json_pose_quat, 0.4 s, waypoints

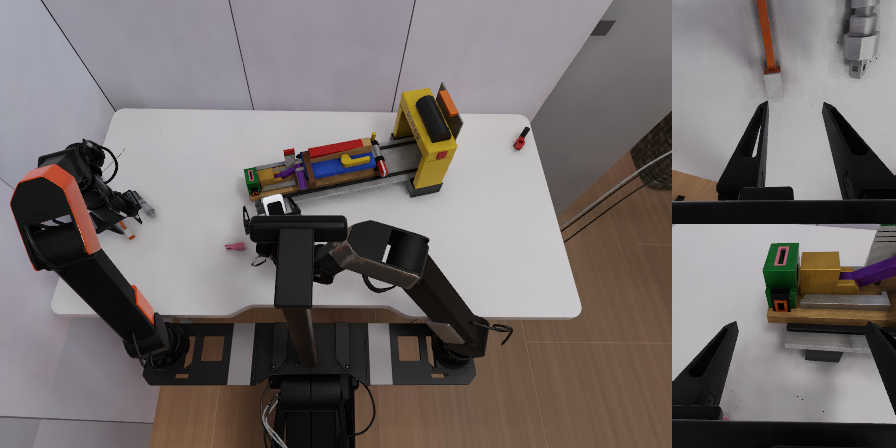R 288 101 87, 90 35 -27, 34 -94 -8, 97. L 254 423 46, 5 -3 -100, 60 -80 5, 41. Camera -178 -37 896, 46 -2 -89, -1 -100 2
{"right": {"position": [0.288, 0.101, 0.087], "rotation": [0.136, -0.789, -0.113, -0.588], "gripper": 0.097}, "left": {"position": [0.254, 0.423, 0.046], "rotation": [0.022, 0.948, 0.316, 0.019], "gripper": 0.041}}

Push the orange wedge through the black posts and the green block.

{"right": {"position": [0.288, 0.102, 0.087]}, "left": {"position": [0.250, 0.439, 0.040], "rotation": [0.002, 0.930, 0.368, -0.010], "gripper": 0.040}}
